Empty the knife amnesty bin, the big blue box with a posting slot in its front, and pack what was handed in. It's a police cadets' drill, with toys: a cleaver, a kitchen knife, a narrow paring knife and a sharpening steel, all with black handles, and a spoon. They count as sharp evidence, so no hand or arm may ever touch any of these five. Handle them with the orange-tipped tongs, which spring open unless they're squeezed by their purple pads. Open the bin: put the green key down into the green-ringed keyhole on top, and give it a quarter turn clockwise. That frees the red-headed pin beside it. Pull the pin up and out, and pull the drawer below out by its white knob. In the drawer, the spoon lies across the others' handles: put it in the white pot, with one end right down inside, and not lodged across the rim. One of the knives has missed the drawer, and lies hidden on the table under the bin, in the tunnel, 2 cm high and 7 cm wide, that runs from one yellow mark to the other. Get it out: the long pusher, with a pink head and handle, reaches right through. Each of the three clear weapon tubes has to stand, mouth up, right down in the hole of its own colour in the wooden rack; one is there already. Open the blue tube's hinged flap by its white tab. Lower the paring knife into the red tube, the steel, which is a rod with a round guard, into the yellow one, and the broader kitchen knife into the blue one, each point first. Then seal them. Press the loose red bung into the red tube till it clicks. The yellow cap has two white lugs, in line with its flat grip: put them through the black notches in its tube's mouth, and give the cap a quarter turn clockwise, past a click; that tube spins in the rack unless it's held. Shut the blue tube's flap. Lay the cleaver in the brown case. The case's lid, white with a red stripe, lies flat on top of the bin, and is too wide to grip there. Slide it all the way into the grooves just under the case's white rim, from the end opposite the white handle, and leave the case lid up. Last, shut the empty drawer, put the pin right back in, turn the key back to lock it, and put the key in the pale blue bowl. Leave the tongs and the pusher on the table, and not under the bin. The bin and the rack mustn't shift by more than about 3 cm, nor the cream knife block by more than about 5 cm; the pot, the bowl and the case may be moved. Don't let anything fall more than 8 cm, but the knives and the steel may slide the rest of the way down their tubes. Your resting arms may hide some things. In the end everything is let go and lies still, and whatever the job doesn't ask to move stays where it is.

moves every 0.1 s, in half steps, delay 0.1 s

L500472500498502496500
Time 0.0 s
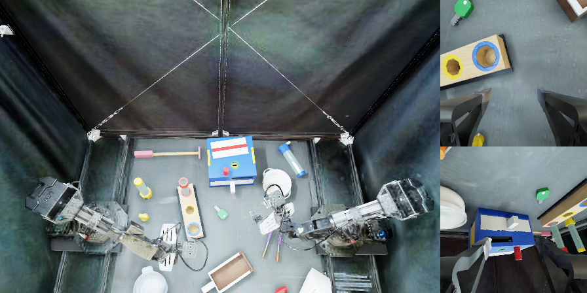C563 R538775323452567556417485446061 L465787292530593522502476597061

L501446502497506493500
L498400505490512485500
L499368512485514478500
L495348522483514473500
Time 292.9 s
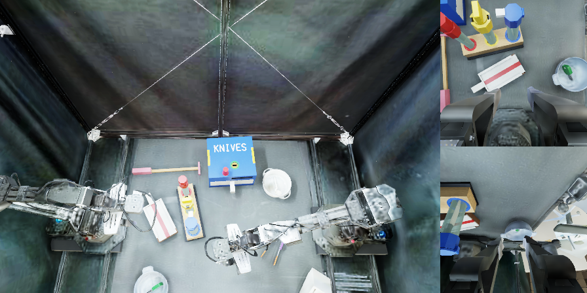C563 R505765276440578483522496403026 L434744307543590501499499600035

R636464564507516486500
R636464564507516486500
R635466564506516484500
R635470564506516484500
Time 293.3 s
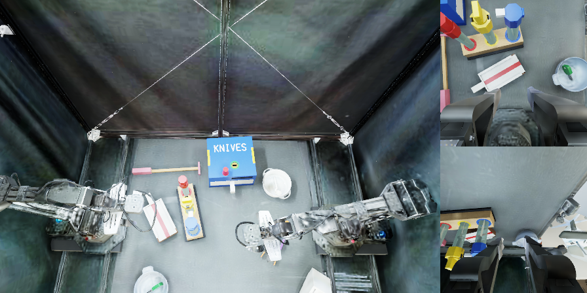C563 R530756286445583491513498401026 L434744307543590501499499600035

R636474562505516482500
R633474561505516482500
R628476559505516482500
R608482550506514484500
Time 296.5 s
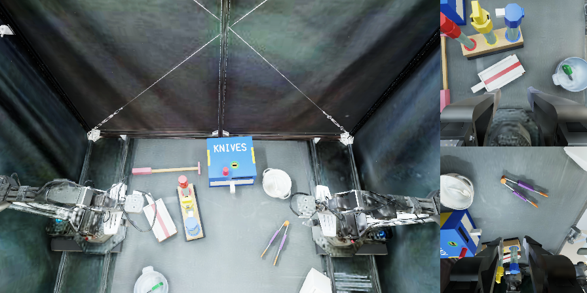C563 R571745304459591503496501400026 L434744307543590501499499600035

done
